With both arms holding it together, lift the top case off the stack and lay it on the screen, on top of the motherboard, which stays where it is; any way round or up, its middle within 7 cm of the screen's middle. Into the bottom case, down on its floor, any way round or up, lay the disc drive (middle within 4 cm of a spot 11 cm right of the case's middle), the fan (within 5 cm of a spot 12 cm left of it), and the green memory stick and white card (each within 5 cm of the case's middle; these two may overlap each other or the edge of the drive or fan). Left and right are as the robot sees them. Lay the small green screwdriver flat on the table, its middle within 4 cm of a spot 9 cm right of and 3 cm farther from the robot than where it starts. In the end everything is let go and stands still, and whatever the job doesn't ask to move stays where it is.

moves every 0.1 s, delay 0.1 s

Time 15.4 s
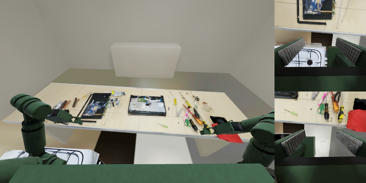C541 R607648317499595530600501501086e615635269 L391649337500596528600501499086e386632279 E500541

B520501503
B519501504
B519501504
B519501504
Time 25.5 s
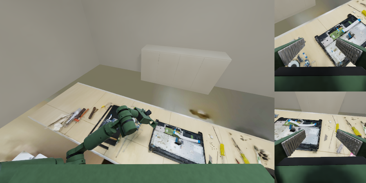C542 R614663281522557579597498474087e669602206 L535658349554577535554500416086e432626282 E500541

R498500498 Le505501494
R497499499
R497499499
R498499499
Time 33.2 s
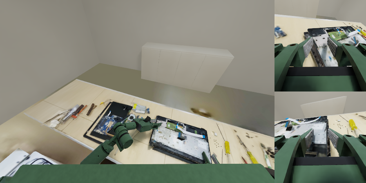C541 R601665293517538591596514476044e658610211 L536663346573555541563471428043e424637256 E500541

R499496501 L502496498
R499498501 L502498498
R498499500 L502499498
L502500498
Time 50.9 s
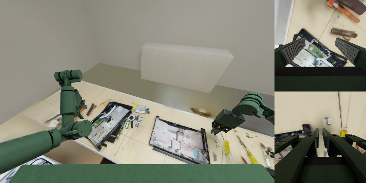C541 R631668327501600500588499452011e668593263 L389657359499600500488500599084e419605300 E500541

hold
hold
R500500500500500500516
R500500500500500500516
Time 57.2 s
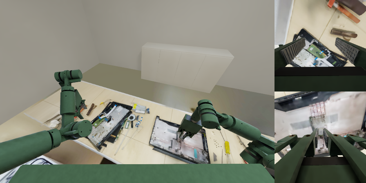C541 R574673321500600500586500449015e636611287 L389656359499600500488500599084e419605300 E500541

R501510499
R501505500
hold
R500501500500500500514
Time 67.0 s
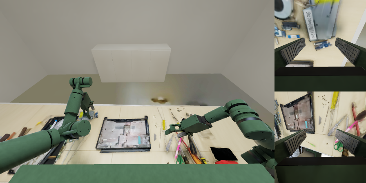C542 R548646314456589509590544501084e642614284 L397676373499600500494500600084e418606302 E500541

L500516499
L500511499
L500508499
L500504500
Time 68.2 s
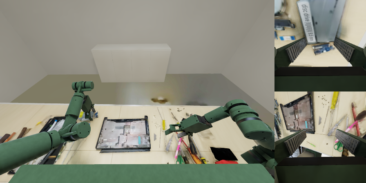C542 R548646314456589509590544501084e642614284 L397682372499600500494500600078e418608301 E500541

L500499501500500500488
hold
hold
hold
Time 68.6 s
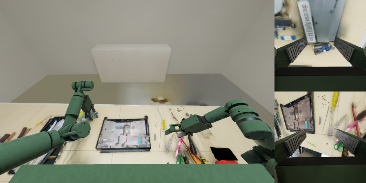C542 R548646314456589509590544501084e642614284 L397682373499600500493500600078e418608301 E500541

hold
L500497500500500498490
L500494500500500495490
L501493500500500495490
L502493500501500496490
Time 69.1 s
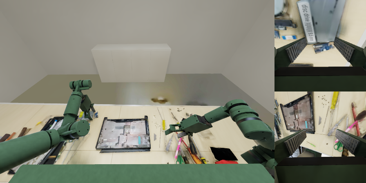C542 R548646314456589509590544501084e642614284 L397680372504600500494501600078e417607302 E500541

L517496502
L531499502
L534495502
L533491502499500501490
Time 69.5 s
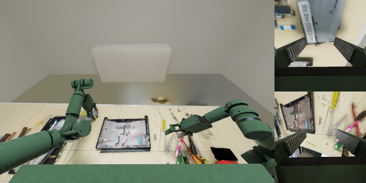C542 R548646314456589509590544501084e642614284 L406678373507600501494500600078e421606302 E500541

L525481502499500504490
L518472502500500506490
L512478502500500504490
L508486501500500502490e501498501
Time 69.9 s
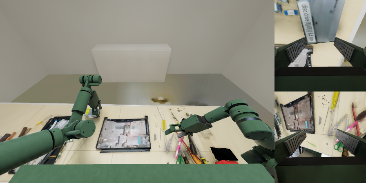C542 R548646314456589509590544501084e642614284 L416670374501600499494501600078e427602302 E500541

L504494500e498502500
hold
hold
hold
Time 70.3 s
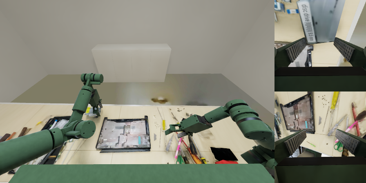C542 R548646314456589509590544501084e642614284 L417668374499600499494501600078e427601302 E500541

hold
L502500501500501500490e501501499
L508499501501505501490e501503498
L516497501502511501490e503505496
L525498499502516501490e504506495
L534497497502520501490e504508495
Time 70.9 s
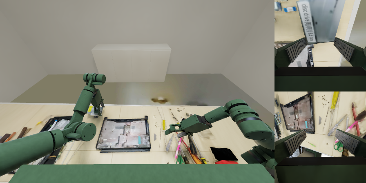C542 R548646314456589509590544501084e642614284 L422667374498600502505499600078e428603301 E500541

L542498494501524502490e504508494
L549499489501527502490e506509493
L555500483501530501490e508510491
L560501476501533501490e508511490
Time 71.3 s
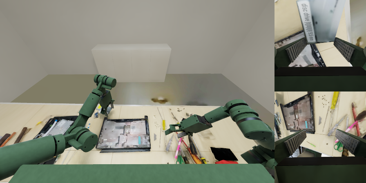C542 R548646314456589509590544501084e642614284 L442666371497600505542497591078e430606298 E500541

L562502468500534501490e509511489
L562503460499535501490e510509489
L560504454498535501490e510509488
L556505450498534500490e510508488
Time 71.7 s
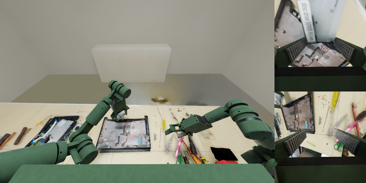C542 R548646314456589509590544501084e642614284 L469666356499600505582498557077e434610294 E500541

L549504449498532500490e509508488
L542504449498529501490e509507489
L534504453498525500490e508506490
L526503460498521500490e506505491
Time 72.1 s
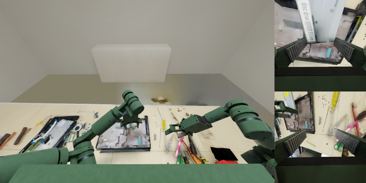C542 R548646314456589509590544501084e642614284 L490668335500600502599500514077e438613289 E500541

L518502470499515500490e505503494
L510501482499509500490e503502496
L503501493499503500490e501500499
hold
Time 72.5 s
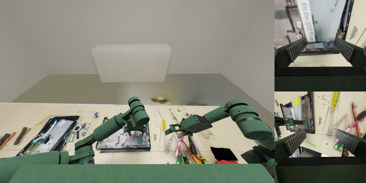C542 R548646314456589509590544501084e642614284 L496669324500600500600500495077e440615287 E500541

hold
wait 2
L500506501
L500512501
L500520500501501501490
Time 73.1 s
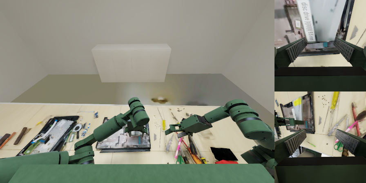C542 R548646314456589509590544501084e642614284 L497670324500600500600500496077e439615287 E500541

L501526500
L500520500
L499511500
L499505500
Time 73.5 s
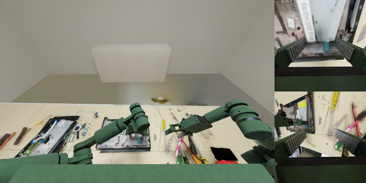C542 R548646314456589509590544501084e642614284 L497679324500600501600500495077e438617285 E500541

hold
L500500499500500500514
L500500499500500500509
L500500500500500500508
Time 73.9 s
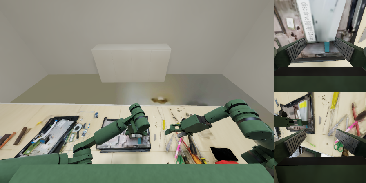C542 R548646314456589509590544501084e642614284 L497679324500600501600500495079e437618285 E500541

hold
hold
hold
L500494500
L500488500
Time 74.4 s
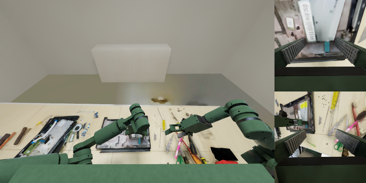C542 R548646314456589509590544501084e642614284 L497679324499600501600501495083e438618285 E500541

L497481501500499500500
L493475502500497500500
L485482503500494499500
L478491504500492499500
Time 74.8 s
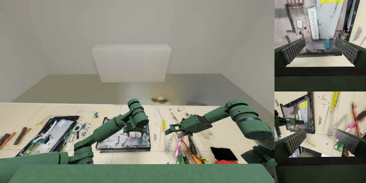C542 R548646314456589509590544501084e642614284 L494671325499600501600501498083e438616286 E500541

L468497506500488500500
L461500507500485500500
L451502509500482500500
L443502510499480500500e468516499
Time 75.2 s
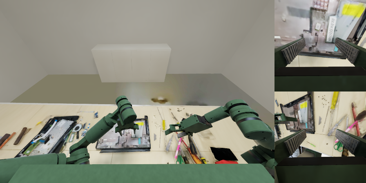C542 R548646314456589509590544501084e642614284 L479669327500600501598500518083e430621285 E500541

L440502510499479500500e467515499
L439502511500478500500
L439502511500478500500
L439502511500478501500
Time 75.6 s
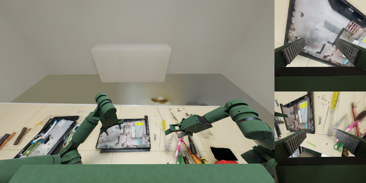C542 R548646314456589509590544501084e642614284 L452670332500600500587500549083e417628284 E500541

L439502511500478501500
L440502510500479500500
L439502510500478500500
L439501511500478500500
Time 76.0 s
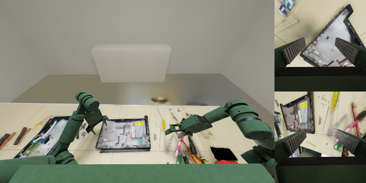C542 R548646314456589509590544501084e642614284 L426670336499600500567501574083e406630283 E500541

L439501511500478500500
L439501511500478500500
L440501511500479500500
L442501511500479500500
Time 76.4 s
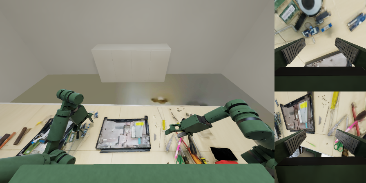C542 R548646314456589509590544501084e642614284 L399671341500600499539501592083e396630283 E500541

L452500509500482500500
L460500507500486500500
L474500504500491500500
L484500503500494500500
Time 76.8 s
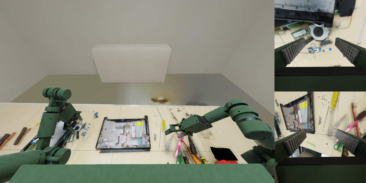C542 R548646314456589509590544501084e642614284 L380671344500600499516501599083e388628284 E500541

L493500502500497500500
hold
hold
hold
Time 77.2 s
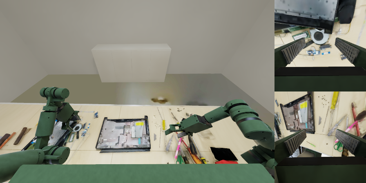C542 R548646314456589509590544501084e642614284 L377671345500600499512501599083e387627285 E500541

L501506499
L503513499500501501500
L503520499
L501525499
L500519498
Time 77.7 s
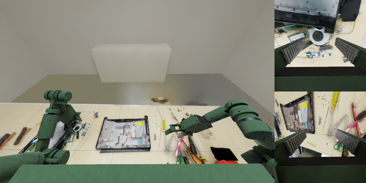C542 R548646314456589509590544501084e642614284 L378677345499600500513500599083e387629282 E500541

L500511498
L500505499
hold
hold
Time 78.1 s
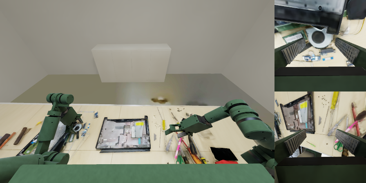C542 R548646314456589509590544501084e642614284 L378682344499600499513501599083e387631280 E500541

hold
L500500500500501500472
L500501500500501500472
L500501500500500500479
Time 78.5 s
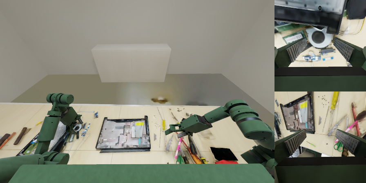C542 R548646314456589509590544501084e642614284 L378681344499600499514501599073e387631280 E500541

L500500500500500500487
L500500500500500500487
L500501500500500500487
L500499500500500497490
L501497500500500494490
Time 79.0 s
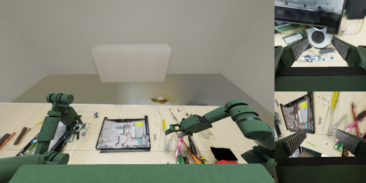C542 R548646314456589509590544501084e642614284 L378681345500600500514500599070e387631280 E500541

L501496500500500492490
L500495500501500492490
L508496501501500495490
L517498502
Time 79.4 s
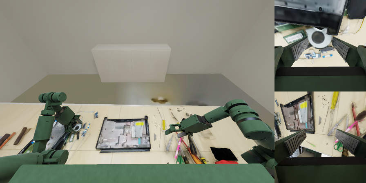C542 R548646314456589509590544501084e642614284 L379680344510599500514499599070e386630281 E500541

L523492502500500503490
L525485502500500506490
L524482502500500506490
L522481501500500507490
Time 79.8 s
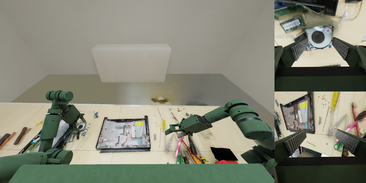C542 R548646314456589509590544501084e642614284 L388676345505600500513500599070e392629283 E500541

L525487499500500505490
L529493498
L537497495
L544500493
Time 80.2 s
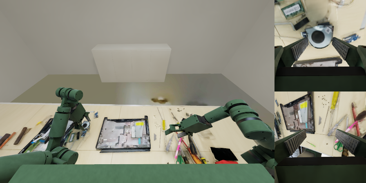C542 R548646314456589509590544501084e642614284 L400671344500600500513500599070e401629285 E500541

L553501491
L559500490
L558500491
L555500491
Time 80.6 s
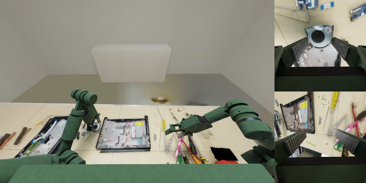C542 R548646314456589509590544501084e642614284 L423671340499600500513500599069e414629282 E500541

L544500493
L534500494
L523504496
L515509498
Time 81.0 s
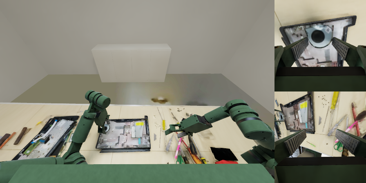C542 R548646314456589509590544501084e642614284 L440671338500600500513500599069e424628280 E500541

L507514499
L502518499
L500514499
L499509499e492503500
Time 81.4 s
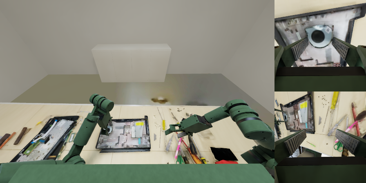C542 R548646314456589509590544501084e642614284 L443677337500600500514500599069e425629277 E500541

L499504500e493502502
hold
L500500500500500501514
L500500500500500501513
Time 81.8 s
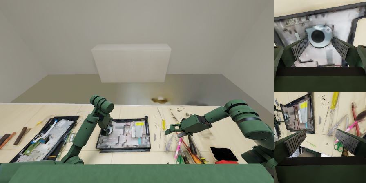C542 R548646314456589509590544501084e642614284 L443679337499600499514501599070e423630277 E500541

L500500500500500500511
L500500500500500500505
hold
hold
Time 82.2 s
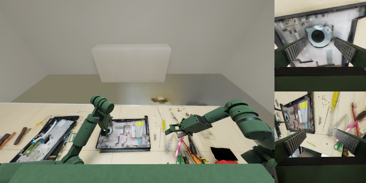C542 R548646314456589509590544501084e642614284 L443679337499600499514501599080e423630277 E500541

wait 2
L500494500
L500488500
L496482500500499500505
L492477499500499500505
L484483498500498500505
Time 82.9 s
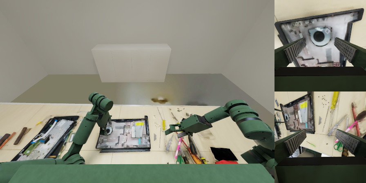C542 R548646314456589509590544501084e642614284 L441673337499600499513501599081e423629279 E500541

L477491497500497500500
L467497495500496500500
L459500494501495500500
L448502492500493500500
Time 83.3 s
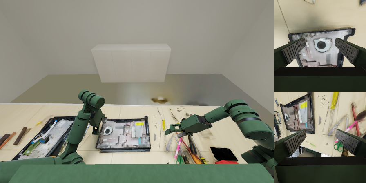C542 R548646314456589509590544501084e642614284 L430669335499600499507501600083e419630280 E500541

L440503490500492500500
L436503490500492500500
L435502489500491500500
L437502490500491500500
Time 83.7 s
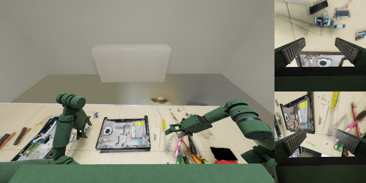C542 R548646314456589509590544501084e642614284 L404670331499600499495501600083e406633277 E500541

L439502490500492500500
L449501492500493500500
L458501493500495500500
L473501496500497500500
